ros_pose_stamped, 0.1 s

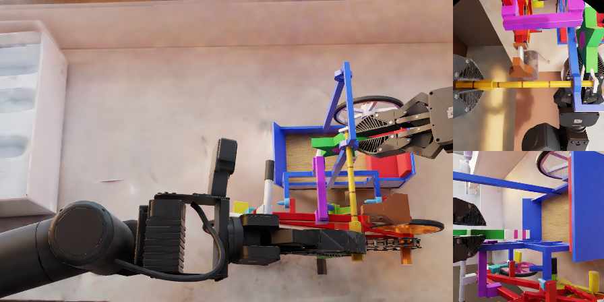R 412 -157 207, -1 83 -55, -100 -1 1, 14. L 254 -126 260, 1 -96 -26, 0 -26 96, 14. Camera 159 0 909, 32 6 -94, 2 -100 -6
right_pose: {position: {x: 0.4122, y: -0.1568, z: 0.2075}, orientation: {x: -0.624, y: 0.623, z: 0.336, w: 0.331}}
right_gripper: {position: 0.0140}
left_pose: {position: {x: 0.2537, y: -0.1258, z: 0.2603}, orientation: {x: 0.794, y: 0.004, z: 0.001, w: 0.607}}
left_gripper: {position: 0.0139}

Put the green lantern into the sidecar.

right_pose: {position: {x: 0.4135, y: -0.1566, z: 0.2089}, orientation: {x: -0.625, y: 0.622, z: 0.336, w: 0.331}}
right_gripper: {position: 0.0101}
left_pose: {position: {x: 0.2679, y: -0.1255, z: 0.2604}, orientation: {x: 0.794, y: 0.004, z: 0.001, w: 0.608}}
left_gripper: {position: 0.0000}
